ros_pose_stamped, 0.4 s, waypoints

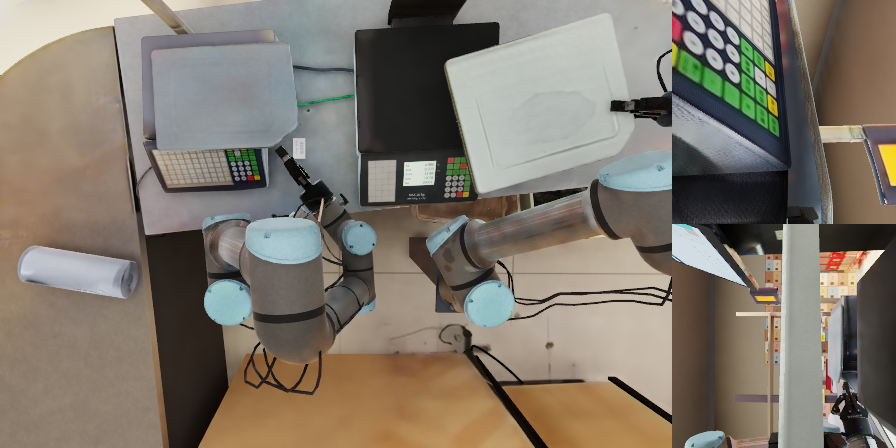R 442 -534 278, 3 100 4, 0 4 -100, 26. L 361 193 126, 78 61 14, -10 -9 99, 1. Camera 274 35 1255, -8 2 -100, 0 -100 -2
right_pose: {position: {x: 0.4416, y: -0.5344, z: 0.2782}, orientation: {x: -0.693, y: 0.009, z: -0.009, w: 0.721}}
right_gripper: {position: 0.0257}
left_pose: {position: {x: 0.3609, y: 0.1931, z: 0.1260}, orientation: {x: 0.291, y: 0.589, z: 0.678, w: 0.329}}
left_gripper: {position: 0.0010}

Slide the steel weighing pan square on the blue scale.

right_pose: {position: {x: 0.4417, y: -0.5345, z: 0.2780}, orientation: {x: -0.692, y: 0.009, z: -0.009, w: 0.722}}
right_gripper: {position: 0.0000}
left_pose: {position: {x: 0.3781, y: 0.2108, z: 0.1335}, orientation: {x: 0.290, y: 0.589, z: 0.678, w: 0.329}}
left_gripper: {position: 0.0005}
